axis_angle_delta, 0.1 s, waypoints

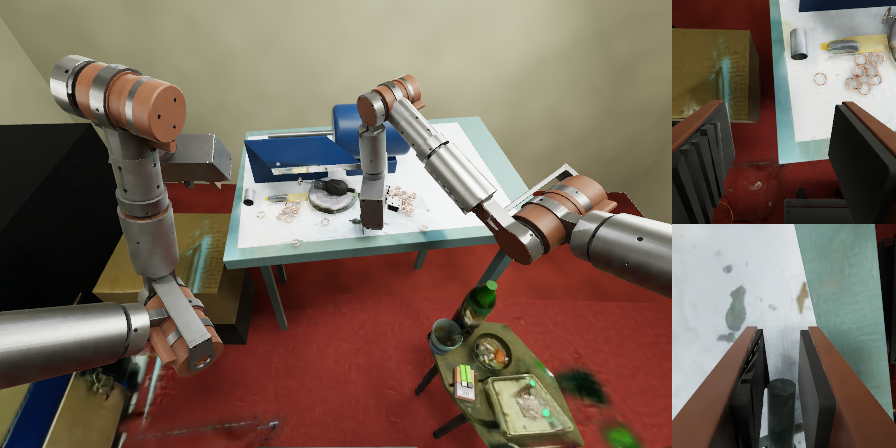R 640 -96 27, -2 -13 -99, -99 16 -1, 13. L 596 242 195, 50 1 -86, 1 -100 -1, 41. Base. Head 0 49. Camera 152 -2 589, 65 0 -76, 0 -100 0

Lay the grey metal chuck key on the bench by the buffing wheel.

right position: 0.1 0.1 -0.9; rotation: 0.84 -0.14 -0.52 0.5; gripper: 0.0
left position: 0.0 0.1 0.0; rotation: 0.27 -0.94 -0.21 0.4; gripper: 4.0
base: 0.0 0.0 0.0
head: 0.0 -0.1
